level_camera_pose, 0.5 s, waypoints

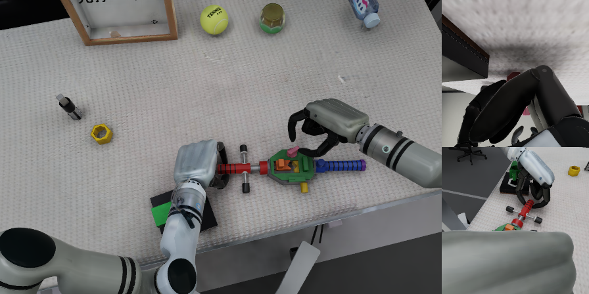R 153 693 241, -72 56 -41, -49 1 87, 18, tips -15 98 107, -32 115 132, -29 87 77, -41 86 60, -60 81 54. L 15 759 208, 74 67 3, -5 1 100, 20, tips 16 96 108, 41 113 137, 36 84 80, 49 85 63, 64 81 53. Camera 770, 0 95 32, 100 0 0
R538673310428556459451501587018t500500500i500500500m500500500r500500500l500500500 L504690302574567503495501600020t500500500i500500500m500500500r500500500l500500500

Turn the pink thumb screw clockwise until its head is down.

R538682310427550454447500585018 L504690302574567503495501600000t500500501i500499500
